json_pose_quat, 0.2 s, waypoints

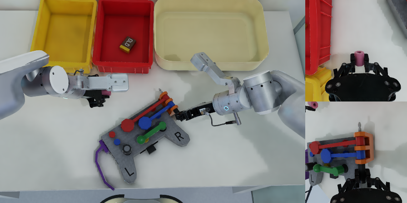R 440 -102 55, 6 60 -80, 51 -70 -50, 13. L 501 122 58, 29 -38 -88, -96 -12 -26, 17. Camera 162 5 857, 37 -3 -93, 2 -100 3
{"right": {"position": [0.440, -0.102, 0.055], "rotation": [0.300, -0.916, -0.243, -0.110], "gripper": 0.013}, "left": {"position": [0.501, 0.122, 0.058], "rotation": [0.043, 0.707, -0.663, 0.243], "gripper": 0.017}}

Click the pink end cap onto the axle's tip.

{"right": {"position": [0.440, -0.102, 0.054], "rotation": [0.300, -0.916, -0.242, -0.110], "gripper": 0.000}, "left": {"position": [0.511, 0.089, 0.055], "rotation": [0.045, 0.616, -0.744, 0.257], "gripper": 0.000}}
